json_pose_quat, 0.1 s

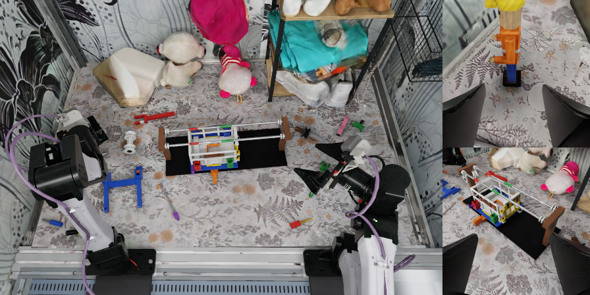R 217 -207 230, 67 74 0, 74 -67 -1, 89. L 408 484 57, 81 52 -27, 54 -84 1, 71. Camera -157 -10 963, 49 3 -87, 1 -100 -3
{"right": {"position": [0.217, -0.207, 0.230], "rotation": [0.292, -0.649, -0.285, -0.643], "gripper": 0.089}, "left": {"position": [0.408, 0.484, 0.057], "rotation": [0.165, -0.763, -0.227, -0.583], "gripper": 0.071}}

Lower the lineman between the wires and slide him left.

{"right": {"gripper": 0.090}, "left": {"gripper": 0.069}}
